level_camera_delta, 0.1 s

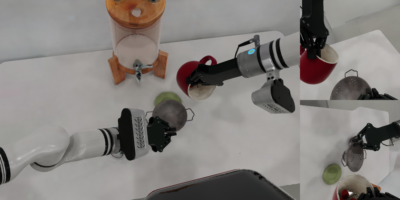R 105 531 307, -67 73 15, -74 -67 -1, 7. L 58 628 205, 75 58 30, 11 34 -93, 6. Camera 772, 0 90 43, 100 0 0

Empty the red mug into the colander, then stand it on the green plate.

R442499496515477493493 L500500500500500500494
